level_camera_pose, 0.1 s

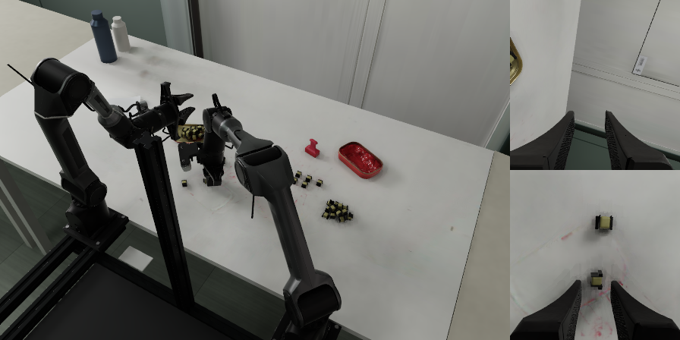R -124 902 832, -16 99 3, -23 -6 97, 32. L -184 757 982, 59 16 79, -7 -96 25, 33. Camera 925, 0 72 69, 100 0 0
R469726458484599503477494597032 L454689496559516579493404525033

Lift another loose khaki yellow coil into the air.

R469727458485599503478493597032 L454689496559516579493404525034
